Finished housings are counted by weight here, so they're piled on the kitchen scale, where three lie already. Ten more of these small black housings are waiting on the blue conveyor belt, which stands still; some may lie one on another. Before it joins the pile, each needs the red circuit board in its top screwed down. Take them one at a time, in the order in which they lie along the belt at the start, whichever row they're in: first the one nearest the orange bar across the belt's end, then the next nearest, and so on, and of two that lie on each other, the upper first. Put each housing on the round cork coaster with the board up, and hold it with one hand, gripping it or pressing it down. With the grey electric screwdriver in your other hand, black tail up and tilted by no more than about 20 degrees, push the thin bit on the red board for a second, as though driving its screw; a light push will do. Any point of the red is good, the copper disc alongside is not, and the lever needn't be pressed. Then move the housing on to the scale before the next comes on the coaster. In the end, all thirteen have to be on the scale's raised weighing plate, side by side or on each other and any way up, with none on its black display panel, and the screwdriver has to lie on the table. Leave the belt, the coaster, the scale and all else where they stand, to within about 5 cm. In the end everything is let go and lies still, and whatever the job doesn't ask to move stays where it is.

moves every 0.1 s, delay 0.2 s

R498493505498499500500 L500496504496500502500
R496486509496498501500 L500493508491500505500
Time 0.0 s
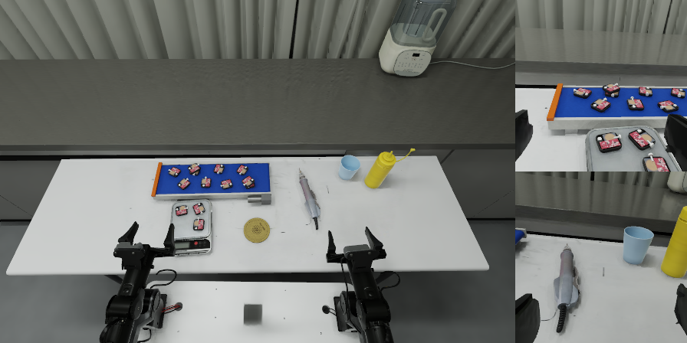C556 R569693330498521598599489504099 L426686329505512599600499495100

R493476519494497501492 L502486518485501508492
R491462528495497502492 L503474527483503510492
R490458537497497502492 L504471537484505511491
R489461541497497502500 L505474542485507510495
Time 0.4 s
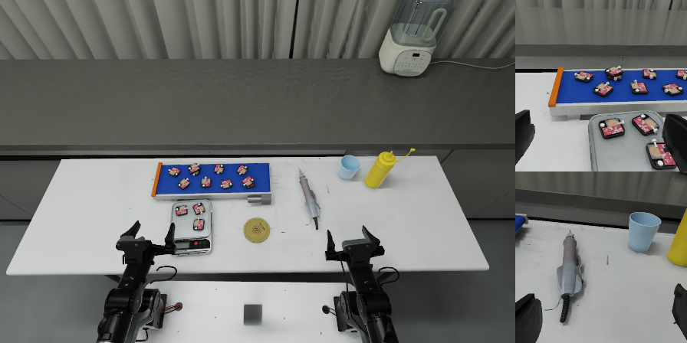C556 R568693333496533594599490508092 L426687333504529596600504495093

R489468544497498502494 L505480545487508508494
R488473545497498502500 L505483546489509505500
R487479546498498502495 L503486547491509503494
R487482547499498502500 L504487548493510501495
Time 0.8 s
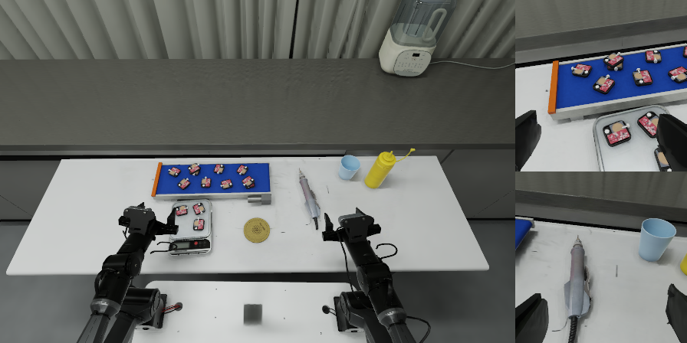C556 R564688345492543590599492512085 L428684346506548587598513486085

R487486547499498502494 L504489548495509500493
R487488547500498502495 L504491546496509500495
R486492546500499502494 L504494545497509499494
R486493546501499502500 L504494545499510498500
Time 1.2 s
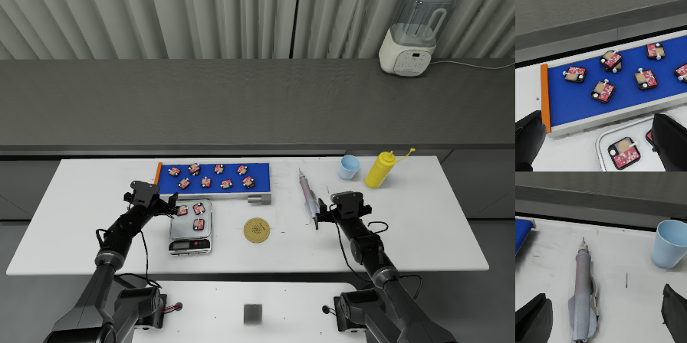C556 R560691359490551585599494515078 L427686361511559580596514477077

R486496545501499501494 L504496544500510497494
R486497544501499501500 L505496543501510497495
R486499542502498500494 L505496542502509496494
R486500541502498501500 L505495542503510496500
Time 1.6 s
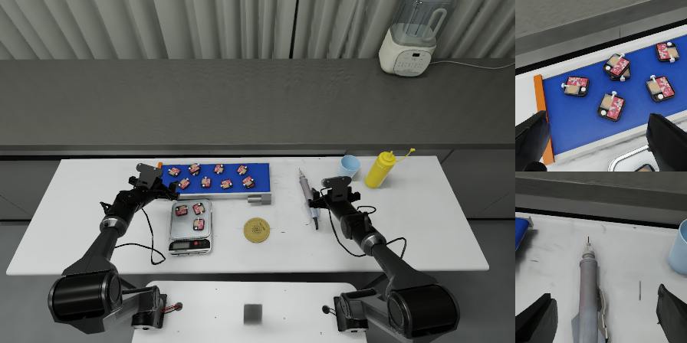C556 R556697371488558581599497517070 L425692375515564575594514470070

R486502539503498500494 L505495541504510495494
R486502538503499501500 L506495540505510494495
R490492529505499500500 L509486528506508494500
R491490526505499501500 L510483525507508494495
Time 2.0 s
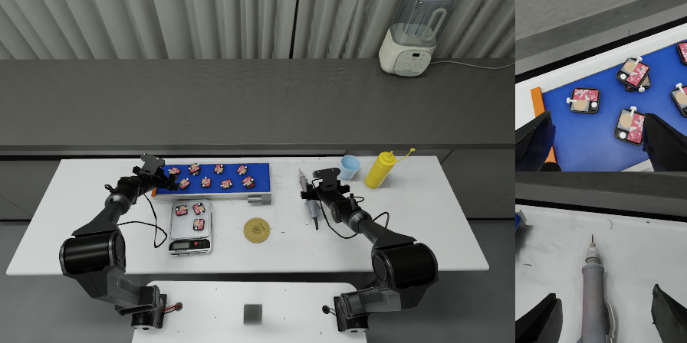C556 R553707381487563576598498518063 L421700387517567572593514465063

R491489526506499501500 L511481525508508494500
R491490526506499501500 L511481526508509493500
R493484521506499501500 L513476519509508493500
R493481519507499501493 L514473517509508493500
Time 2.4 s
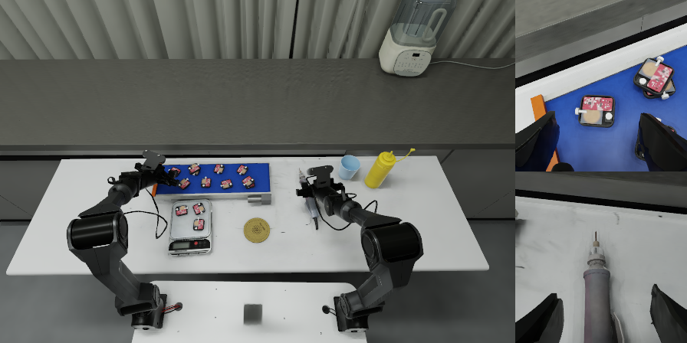C556 R550714386487566574598499518063 L419706394518569571592514463059

R494480519507499501493 L515470516510507493500
R494480519507499501500 L515469517510507493500
R494479518507499501500 L515468516510507493500
R494477517507499501500 L516467516510508493500
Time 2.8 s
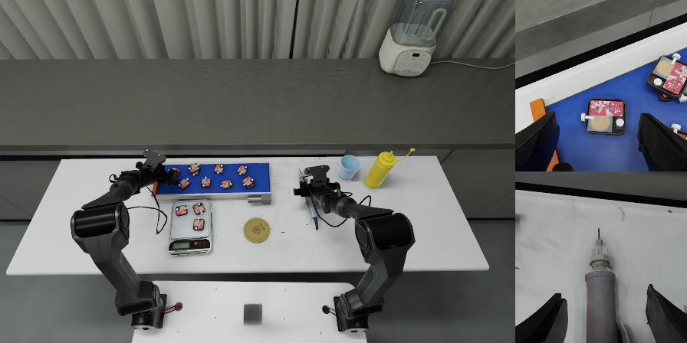C556 R549718388487568572598499518057 L417710397519569570592514462059

R494476517508499501500 L516466515510508493500
R495476517508499501500 L517465515510508493500
R495476517508499501500 L517464515511507493500
R496473516508499501500 L518462513511507492500
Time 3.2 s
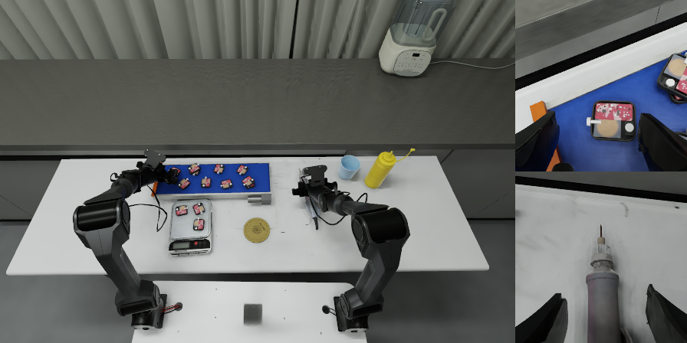C556 R548721389487569572598499519057 L416713399519569570591514461059

R496470515508499501500 L518460511511507492500
R496469514508499501500 L519458510511507492500
R496469513508499501500 L519457509511507493500
R497469512508499501500 L520457509511507493500
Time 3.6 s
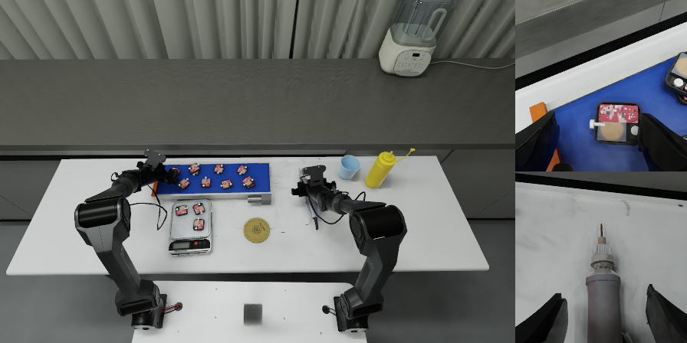C556 R548722390487569572598499519057 L416714400519569570591514461059

R497469512508499501500 L520457509511507493500
R498473510507499501500 L519461507509507493500
R498480506505499501500 L516471504507506494500
R499490502 L513484501503505495500
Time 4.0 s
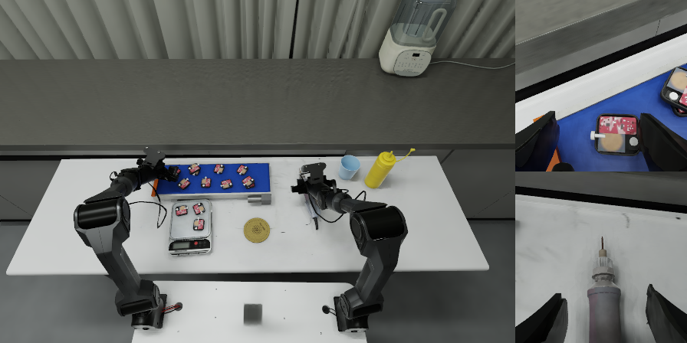C556 R547717393486565575598499519057 L418708402522564573591514460059

R501496500 L509494499501503497500
L505498499
L502500499
hold
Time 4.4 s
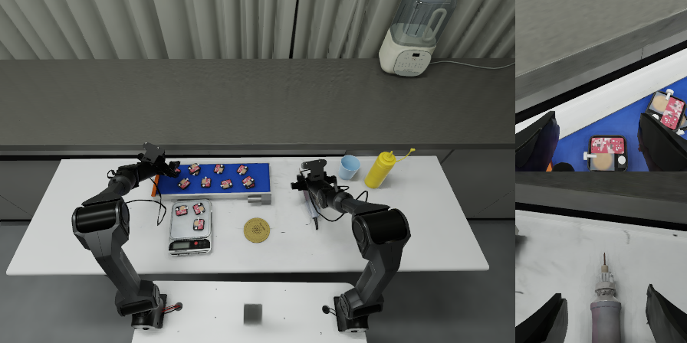C556 R547714393485563576598499520057 L420703403527561574590512457059

hold
hold
hold
hold
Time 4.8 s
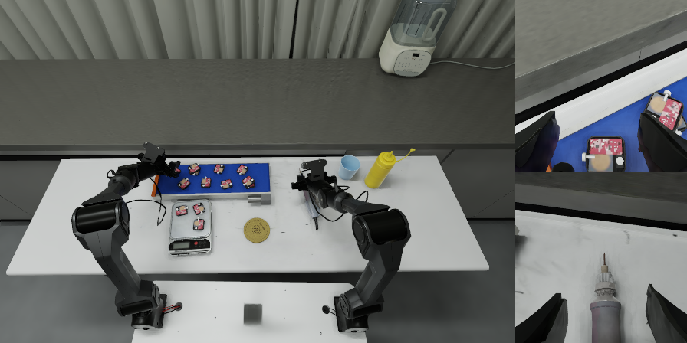C556 R547714393485563576598499520057 L420703403528561574590512457058

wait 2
R498509504498500499500 L500514498497500500500
R497517507497500499500 L499528497494500499500
R496523509495500498500 L499539496491499499500
R495528509494500499500 L499546496490499499500
R496528506494499498500 L499539496491500499500
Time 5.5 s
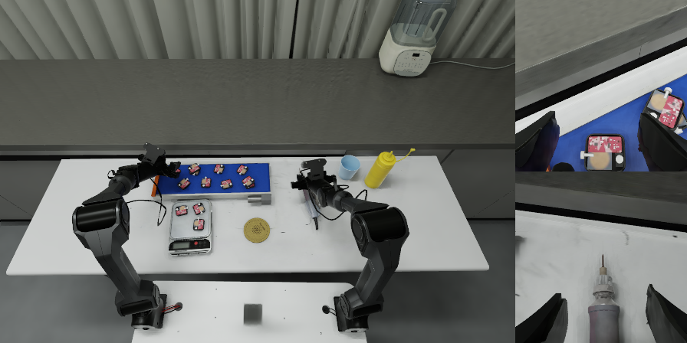C556 R547717395486565575598499520057 L420708402528563572590509457058

R496527502493499499500 L499532497493500499500
R496525499494499499500 L499525498495500500500
R497523499494499499500 L500521499496500500500
R498520499495499499500 L500515500
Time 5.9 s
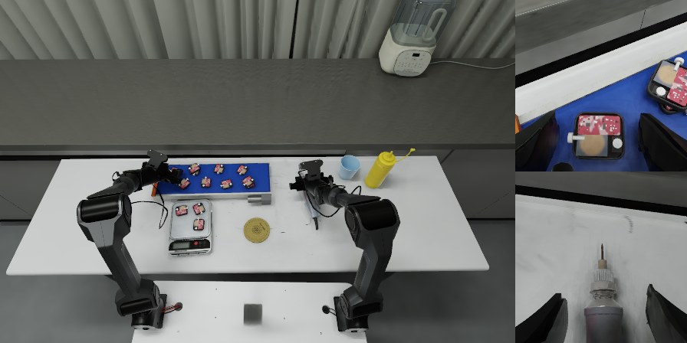C556 R547725397487569571598499520057 L420718401529568567590504457058

R498518499496499499500 L500510500
R498513499 L500506501
R499509499 L500505501
R498505499499500499460 L500505501499500501470
